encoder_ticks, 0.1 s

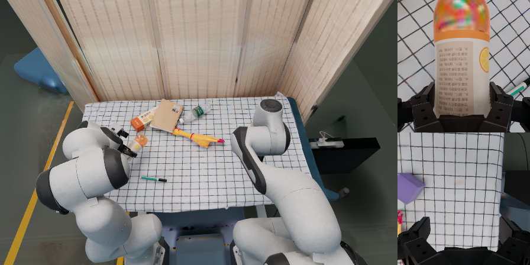R joints 0 -40 1 -153 0 114 44, 335 -245 305, 2 -1 -100, -100 -4 -2, 85. L joints 17 1 2 -145 -38 142 42, 453 350 129, 16 -35 -92, -62 -77 18, 60. Camera -163 -13 1219, 56 0 -83, -1 -100 -1
2052,1588,2055,303,2046,3342,2550,85,2241,2061,2066,403,1614,3666,2529,60

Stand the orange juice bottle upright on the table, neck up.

2052,1588,2055,303,2046,3342,2550,85,2240,2061,2067,403,1615,3666,2447,21
